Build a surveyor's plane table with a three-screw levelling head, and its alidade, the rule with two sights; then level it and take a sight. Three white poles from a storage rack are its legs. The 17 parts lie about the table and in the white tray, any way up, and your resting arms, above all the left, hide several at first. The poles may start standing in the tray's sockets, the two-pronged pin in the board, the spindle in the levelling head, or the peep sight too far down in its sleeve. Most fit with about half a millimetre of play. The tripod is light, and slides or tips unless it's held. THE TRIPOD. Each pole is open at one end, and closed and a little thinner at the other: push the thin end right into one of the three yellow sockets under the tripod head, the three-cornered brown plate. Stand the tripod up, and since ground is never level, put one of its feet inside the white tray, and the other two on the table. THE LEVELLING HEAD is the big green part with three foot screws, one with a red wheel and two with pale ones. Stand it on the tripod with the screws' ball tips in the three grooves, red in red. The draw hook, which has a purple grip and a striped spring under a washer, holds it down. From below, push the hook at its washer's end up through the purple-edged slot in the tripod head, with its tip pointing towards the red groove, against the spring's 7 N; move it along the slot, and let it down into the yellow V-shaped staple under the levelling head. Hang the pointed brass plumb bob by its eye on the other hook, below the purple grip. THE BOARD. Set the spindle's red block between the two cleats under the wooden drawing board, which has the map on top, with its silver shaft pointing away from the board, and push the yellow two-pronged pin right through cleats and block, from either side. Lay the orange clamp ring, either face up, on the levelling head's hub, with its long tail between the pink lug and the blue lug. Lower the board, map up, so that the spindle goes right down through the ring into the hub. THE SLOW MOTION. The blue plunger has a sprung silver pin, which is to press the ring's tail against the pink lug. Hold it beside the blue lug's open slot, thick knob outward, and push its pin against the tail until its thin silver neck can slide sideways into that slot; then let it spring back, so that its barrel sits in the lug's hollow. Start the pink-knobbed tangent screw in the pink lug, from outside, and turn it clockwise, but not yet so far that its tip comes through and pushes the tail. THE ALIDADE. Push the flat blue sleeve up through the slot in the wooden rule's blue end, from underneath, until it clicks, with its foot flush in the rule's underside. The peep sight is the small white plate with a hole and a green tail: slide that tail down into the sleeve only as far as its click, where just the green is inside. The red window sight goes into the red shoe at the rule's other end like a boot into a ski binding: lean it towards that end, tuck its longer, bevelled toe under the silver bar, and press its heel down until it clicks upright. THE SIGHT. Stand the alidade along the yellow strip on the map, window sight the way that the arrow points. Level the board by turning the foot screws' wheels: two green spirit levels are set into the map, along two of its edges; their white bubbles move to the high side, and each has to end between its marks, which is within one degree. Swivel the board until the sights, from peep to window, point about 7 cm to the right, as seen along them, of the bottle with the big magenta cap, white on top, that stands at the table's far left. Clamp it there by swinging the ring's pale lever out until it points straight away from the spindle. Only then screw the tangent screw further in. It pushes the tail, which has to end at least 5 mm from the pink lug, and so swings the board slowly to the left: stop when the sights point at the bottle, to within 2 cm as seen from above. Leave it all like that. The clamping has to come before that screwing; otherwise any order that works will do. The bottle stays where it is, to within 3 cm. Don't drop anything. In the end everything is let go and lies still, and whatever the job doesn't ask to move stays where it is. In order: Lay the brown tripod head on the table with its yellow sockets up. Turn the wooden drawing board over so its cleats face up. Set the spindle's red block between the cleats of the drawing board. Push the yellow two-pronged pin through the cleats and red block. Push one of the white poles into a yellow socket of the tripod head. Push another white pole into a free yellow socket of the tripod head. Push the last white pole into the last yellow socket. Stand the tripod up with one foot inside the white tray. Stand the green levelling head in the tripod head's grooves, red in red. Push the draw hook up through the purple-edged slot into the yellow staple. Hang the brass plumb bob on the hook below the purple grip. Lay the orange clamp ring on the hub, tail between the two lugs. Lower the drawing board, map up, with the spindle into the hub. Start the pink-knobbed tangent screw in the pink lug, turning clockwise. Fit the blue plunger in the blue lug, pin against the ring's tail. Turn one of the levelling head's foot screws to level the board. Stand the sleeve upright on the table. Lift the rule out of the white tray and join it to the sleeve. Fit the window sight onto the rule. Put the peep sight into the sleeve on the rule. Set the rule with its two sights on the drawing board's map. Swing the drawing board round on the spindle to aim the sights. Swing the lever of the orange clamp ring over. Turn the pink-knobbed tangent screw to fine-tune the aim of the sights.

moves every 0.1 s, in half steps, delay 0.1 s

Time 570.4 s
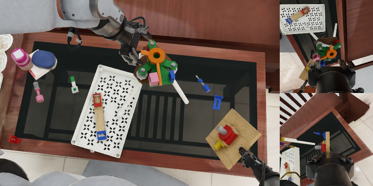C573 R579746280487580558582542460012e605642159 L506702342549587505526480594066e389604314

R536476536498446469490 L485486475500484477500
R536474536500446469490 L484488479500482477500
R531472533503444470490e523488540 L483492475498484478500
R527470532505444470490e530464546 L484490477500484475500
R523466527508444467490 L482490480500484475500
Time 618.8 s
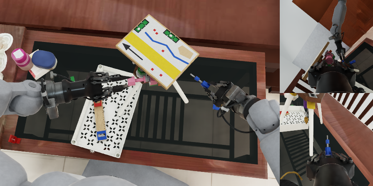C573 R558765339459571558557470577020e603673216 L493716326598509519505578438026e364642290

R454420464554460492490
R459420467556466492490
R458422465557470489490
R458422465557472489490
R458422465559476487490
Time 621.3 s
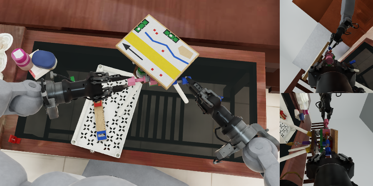C573 R533718330434499575506400504019e605672199 L493716326598509519505578438026e364642290

R484500500
R487500497
R486500495
R484502494
R484504494
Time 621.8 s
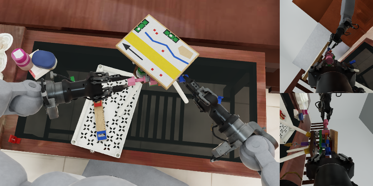C573 R531717331434498575506400502019e605673200 L493716326598509519505578438026e364642290

R485502500
R486502503
R490500502
R494498500
R494498500
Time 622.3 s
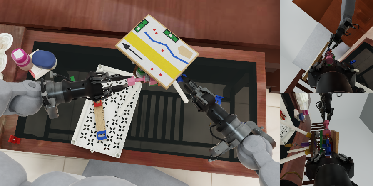C573 R530718331433499575505400503019e604674200 L493716326598509520505578438026e364642290

R494498500
R494498500
R493498498
R495498497
R496498499
R496500499
R496500499
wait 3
R499500502
R497500505
R496500509
R497502513
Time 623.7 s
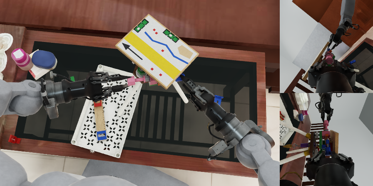C573 R528717332433498574506400503019e604674201 L493716326598509520505578438026e364642290

R498502515
R500500516
R505500513
R509500510
R512500507
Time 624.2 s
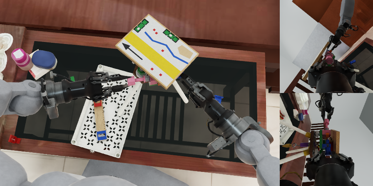C573 R528718334433499574505400503019e603675203 L493716326598509520505578438026e364642290

R512500505
R512500505
R510500506
R510500506
R510500506
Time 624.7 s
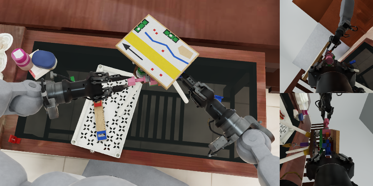C573 R528718334432498574506400503019e603675203 L493716326598509519505578438026e364642290

R510500506
R509500504
R509500504
R507500504
R502498501
R498498499
R499498494
R499498490
R500498485
R500498484
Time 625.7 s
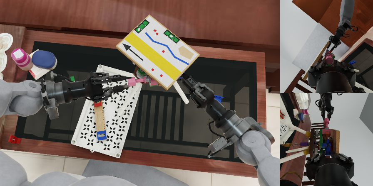C573 R529718334433499574505400503019e604674203 L494716325598509519505578438026e364642290

R500498484 L499500504
R500498484 L498502507
R502498483 L498500507
R502498485 L498500507
R508500490 L498500507
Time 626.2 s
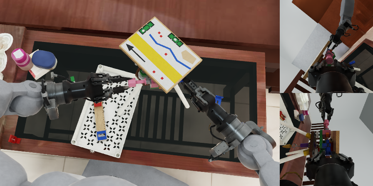C573 R529718330433499574505400503019e604673200 L494716325598509518504578438026e364642290

R514500497 L498500507
R514500498 L498500507
R519500501 L496500507
R523500502 L496500507
R526500504 L496500507
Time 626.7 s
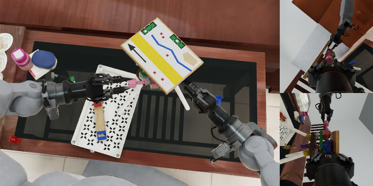C573 R530718329432498573506400503020e605673200 L494716325598509518504578438026e364643290

R524500504 L494500510
R522500505 L494500510
R522500505 L494500510
R522500505 L494500510
R522500505 L494500510
R522500505 L494500510
R522500505 L494500510
R522500505 L494500510
R517500504500508498490 L494500510
R515500502500512498490 L494500510
R510500499500514500490 L494500508
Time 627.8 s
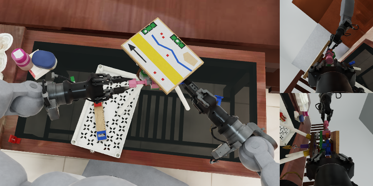C573 R530718329433498574506400503019e605673199 L494716325598509518504578438026e364643290

R506500499500514500490 L494500508
R501498498498512500490 L494500508
R497498497498510500490 L496500507
R497498497500506500490 L496500507
L495500505
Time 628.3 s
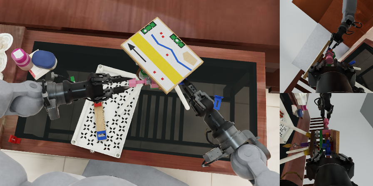C573 R530718329441499581506400503019e604673196 L494716325598509519504578438026e364643290

L497498505
L497498505
L497500505
L499498504
L499498504
L499498504
L499498504
L499498504
R496498499 L499498504
R492498500 L499498504
R492500502 L499498504
R493500504
R493498506
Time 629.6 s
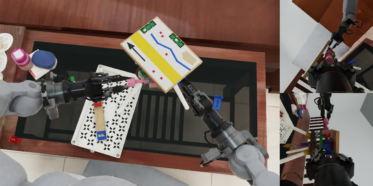C573 R529718329442499581506400503020e604674196 L493717326598510519505578438026e364642290

R493498506
R495498503
R494498501 L503500495
R496498499 L503500495
R496498499 L501500496
R496500499
R496500499
R496500499
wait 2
R494498500
R491498498
R492498500
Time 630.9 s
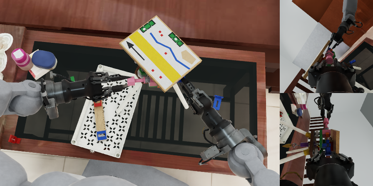C573 R529718330442499581506400503020e604674197 L493717326598509520505578438026e364642290

R493500504
R493500506
R498500507
R499500504
hold
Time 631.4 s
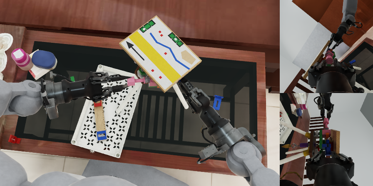C573 R528718331442499581507400503020e603675198 L493717326598509520505578438026e364642290

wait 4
R502500500
R506500499
R508500498
R512500499
R514500498
R514500498
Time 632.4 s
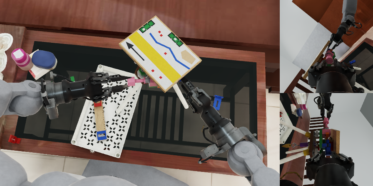C573 R529718331441499581507400503020e603675198 L493716326598509519505578438026e364642290

R510500499
R506500500
R504498501
R504498501
R504498501
R504500501
R504500501
R504498501
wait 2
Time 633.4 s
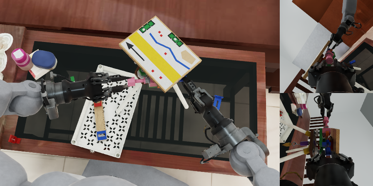C573 R530718331441499581506400503020e604674198 L493717326598509519505578438026e364642290

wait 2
R498500500500500500514 L500500502500498500514
R498500500500500500514 L500500502500498500514
R498500499500500500512 L500500502500500500512
R499506496
R499506496
